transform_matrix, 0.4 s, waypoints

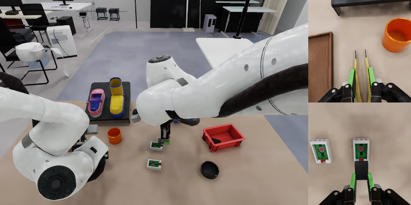R 433 -45 62, -1 -12 -99, 100 -10 0, 25. L 394 247 18, 70 12 -71, 16 -99 0, 29. Camera -19 15 599, 79 -1 -61, -1 -100 1
right matrix: 0.097 0.995 -0.009 0.433 0.988 -0.098 -0.119 -0.045 -0.119 0.002 -0.993 0.062; gripper: 0.025
left matrix: 0.696 0.162 0.699 0.394 0.113 -0.987 0.116 0.247 0.709 -0.001 -0.706 0.018; gripper: 0.029

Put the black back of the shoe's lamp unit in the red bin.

right matrix: 0.501 0.865 -0.011 0.447 0.862 -0.501 -0.079 -0.151 -0.074 0.030 -0.997 0.087; gripper: 0.000
left matrix: 0.822 0.181 0.540 0.400 0.185 -0.982 0.048 0.225 0.539 0.061 -0.840 0.078; gripper: 0.028
